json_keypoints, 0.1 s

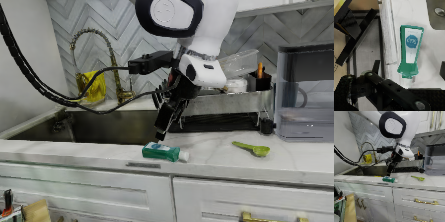R 449 -96 94, -19 39 -90, 86 51 4, 87. Camera 188 -498 306, 52 79 -32, 81 -58 -11
{"arm": {"points": [472.1, -143.6, 201.7, 403.1, -123.5, 91.6, 495.7, -69.2, 95.9]}}

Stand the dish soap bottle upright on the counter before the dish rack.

{"arm": {"points": [476.1, -147.9, 194.2, 404.9, -122.3, 86.6, 499.9, -72.2, 89.4]}}
